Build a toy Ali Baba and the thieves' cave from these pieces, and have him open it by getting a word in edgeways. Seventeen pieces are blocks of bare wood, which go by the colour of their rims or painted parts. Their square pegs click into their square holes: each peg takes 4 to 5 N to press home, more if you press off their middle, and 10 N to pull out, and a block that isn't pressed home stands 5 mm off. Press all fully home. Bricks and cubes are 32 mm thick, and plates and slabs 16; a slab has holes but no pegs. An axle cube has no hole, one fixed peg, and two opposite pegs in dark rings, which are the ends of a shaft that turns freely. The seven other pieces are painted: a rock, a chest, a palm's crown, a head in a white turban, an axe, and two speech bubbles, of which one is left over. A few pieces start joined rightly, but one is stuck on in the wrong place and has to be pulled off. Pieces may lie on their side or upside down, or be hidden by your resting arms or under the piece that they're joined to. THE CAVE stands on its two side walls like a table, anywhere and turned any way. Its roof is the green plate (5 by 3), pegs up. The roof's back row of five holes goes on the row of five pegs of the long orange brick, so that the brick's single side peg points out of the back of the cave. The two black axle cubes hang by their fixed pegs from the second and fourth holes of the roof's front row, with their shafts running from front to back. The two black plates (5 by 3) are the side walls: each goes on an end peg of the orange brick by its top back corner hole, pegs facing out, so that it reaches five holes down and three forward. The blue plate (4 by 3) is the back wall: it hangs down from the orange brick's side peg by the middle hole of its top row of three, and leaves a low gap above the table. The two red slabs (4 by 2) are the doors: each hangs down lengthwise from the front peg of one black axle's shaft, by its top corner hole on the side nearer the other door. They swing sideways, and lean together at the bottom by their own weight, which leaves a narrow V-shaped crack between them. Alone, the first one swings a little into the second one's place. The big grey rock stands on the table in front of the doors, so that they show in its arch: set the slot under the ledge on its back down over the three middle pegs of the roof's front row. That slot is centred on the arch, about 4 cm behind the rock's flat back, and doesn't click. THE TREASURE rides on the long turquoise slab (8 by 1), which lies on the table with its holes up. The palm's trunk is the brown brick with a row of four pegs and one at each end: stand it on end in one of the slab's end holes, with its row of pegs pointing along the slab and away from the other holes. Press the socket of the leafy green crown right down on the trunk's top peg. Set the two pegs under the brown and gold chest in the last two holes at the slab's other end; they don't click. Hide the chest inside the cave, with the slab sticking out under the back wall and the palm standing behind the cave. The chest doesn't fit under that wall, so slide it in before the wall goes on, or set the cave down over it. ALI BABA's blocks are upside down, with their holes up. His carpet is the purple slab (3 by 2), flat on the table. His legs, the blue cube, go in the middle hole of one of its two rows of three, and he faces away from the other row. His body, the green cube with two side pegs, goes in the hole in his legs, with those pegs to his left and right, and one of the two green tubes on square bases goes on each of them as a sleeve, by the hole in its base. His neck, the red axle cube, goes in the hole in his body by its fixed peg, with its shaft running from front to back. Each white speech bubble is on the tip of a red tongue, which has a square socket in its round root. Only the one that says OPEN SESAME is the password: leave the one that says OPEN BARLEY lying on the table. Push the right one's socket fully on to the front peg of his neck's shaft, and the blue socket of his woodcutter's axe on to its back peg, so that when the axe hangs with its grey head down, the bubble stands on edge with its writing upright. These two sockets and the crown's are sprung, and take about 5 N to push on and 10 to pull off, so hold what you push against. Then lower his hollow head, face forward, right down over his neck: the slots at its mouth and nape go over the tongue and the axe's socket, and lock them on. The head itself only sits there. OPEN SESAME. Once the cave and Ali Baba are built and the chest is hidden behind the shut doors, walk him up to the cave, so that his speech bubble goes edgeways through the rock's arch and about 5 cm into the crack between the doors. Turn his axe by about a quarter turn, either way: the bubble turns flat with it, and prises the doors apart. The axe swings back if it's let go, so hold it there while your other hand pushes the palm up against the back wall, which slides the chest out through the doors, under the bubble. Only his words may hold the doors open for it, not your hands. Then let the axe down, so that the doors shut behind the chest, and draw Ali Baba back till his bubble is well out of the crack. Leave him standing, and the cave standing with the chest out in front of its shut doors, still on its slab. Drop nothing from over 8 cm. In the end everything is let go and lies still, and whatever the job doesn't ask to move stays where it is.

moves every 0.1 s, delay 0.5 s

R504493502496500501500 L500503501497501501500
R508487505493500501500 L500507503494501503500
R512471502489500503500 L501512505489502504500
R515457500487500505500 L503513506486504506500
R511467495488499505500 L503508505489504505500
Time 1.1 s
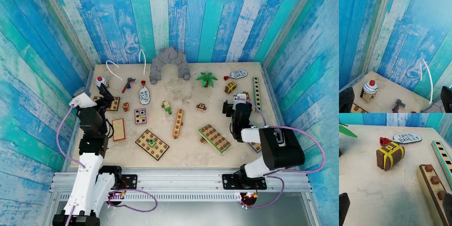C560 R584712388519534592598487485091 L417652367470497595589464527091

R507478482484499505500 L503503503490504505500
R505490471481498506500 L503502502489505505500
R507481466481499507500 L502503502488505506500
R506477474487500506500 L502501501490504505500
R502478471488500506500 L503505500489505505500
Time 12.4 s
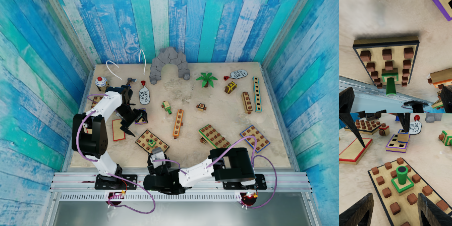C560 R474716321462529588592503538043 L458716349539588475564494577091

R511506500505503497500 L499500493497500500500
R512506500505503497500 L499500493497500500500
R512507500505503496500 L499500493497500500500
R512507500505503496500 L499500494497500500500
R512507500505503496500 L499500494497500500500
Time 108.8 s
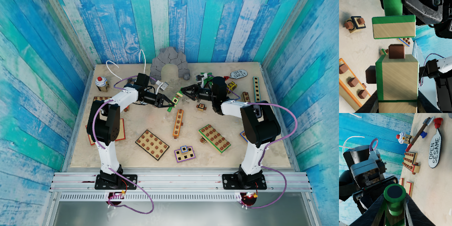C560 R509693393406513532521595522017 L499700375594532486521415452031

R501491503503503500490
R501491503503503500490
R501491503503503500490
R501490503503503500490
R501491503502503500490
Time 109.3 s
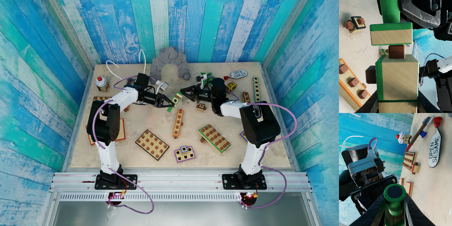C560 R509694392407513533521595522017 L499700375594532486521415452031

R501491503502503500490
R501490503502503501490
R501490503502503500490
R502491503503503500490
R502491503503503500490
R502491503503503500490
R502491503503503500490
R502491503503503500490
R502490503503503500490
R502490503503503500490
R502490503503503500490
R502490503503503500490
R502490503503503500490
R502490503503503500490
R502490503503502500490
R502490502503502501490
R502490502503502501490
R502490502503502501490
R502490502
R502491502
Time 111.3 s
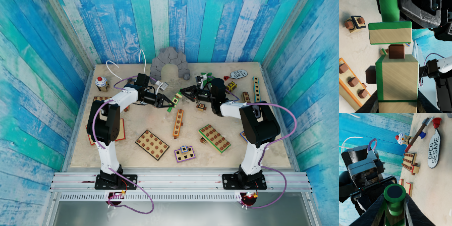C560 R509694393407514534522595522017 L499700375594532486521415452031

R502491502
R502491501
R501491501
R501491501
R501491501
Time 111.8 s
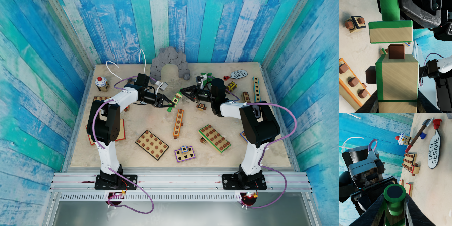C560 R509694393407513534522595522017 L499700375594532486521415452031

R501491501
R501491501
R501491501
R501491501
R501491501
R501494501
R501497501
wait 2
R499499501
R497498501
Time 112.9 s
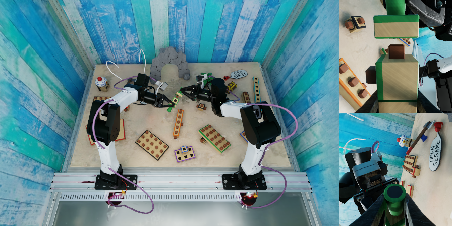C560 R509693393407512536522595524017 L499700375594532486521415452031

R496498500
R495498500
R497498500
R498498501
R499498501
R499498501
R499497501
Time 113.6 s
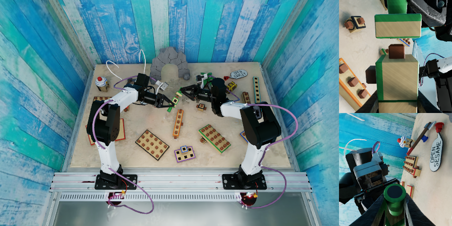C560 R508692393407512536522595524017 L499700375594532486521415452031

R499497501
R499498501
R499498501
R499498501
R499497501
R499498501
R499498501
R499498501
R499498501
R499498501
R499498501
R499498501
R499498501
R499498501
R499498501
R499497501
R500498501
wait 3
R500501499
R499501498499500499490
R498502497
